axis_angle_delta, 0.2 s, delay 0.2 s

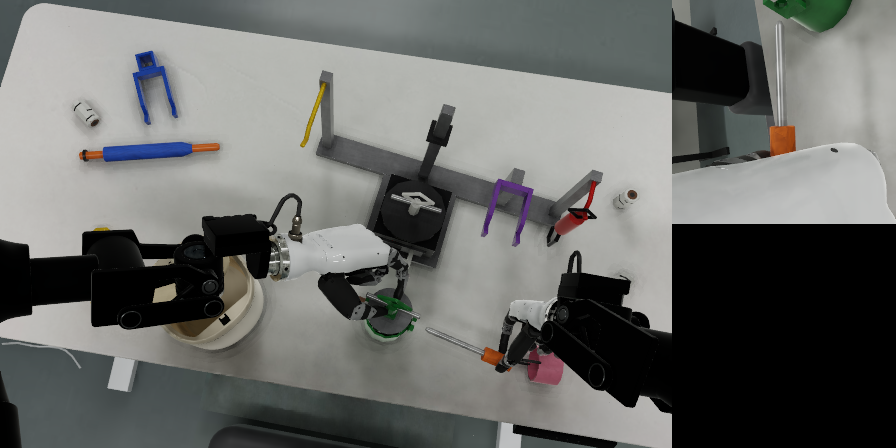R 262 -232 68, -55 50 -67, 70 -17 -69, 18, tips -42 132 183, -43 173 195, -48 131 147, -67 136 137, -87 143 130. L 303 -75 138, -52 -69 -51, 80 -60 0, 14, tips 17 115 195, 17 167 199, 28 130 154, 49 134 149, 71 139 144. Camera 182 -23 967, 25 4 -97, 16 -99 0

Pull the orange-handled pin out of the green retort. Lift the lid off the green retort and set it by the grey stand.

right position: 0.0 0.0 0.0; rotation: 0.78 -0.56 -0.28 0.1; gripper: 0.2; thumb: 0.0 0.0 0.0; index: 0.0 0.0 0.0
left position: 0.0 -0.2 0.3; rotation: -0.78 -0.17 -0.60 0.3; gripper: 0.0; index: 0.0 0.0 0.0
